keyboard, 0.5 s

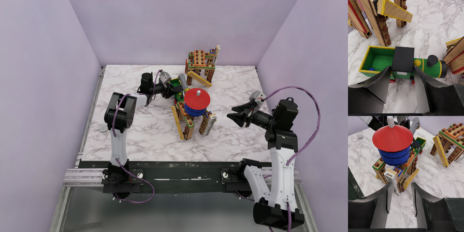R 269 641 379, -76 21 61, 62 -1 78, 40. L 19 832 648, 89 18 42, 43 0 -91, 45. Camera 939, 2 87 48, 100 -2 0

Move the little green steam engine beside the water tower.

R> x1 L> d1 s2 x45
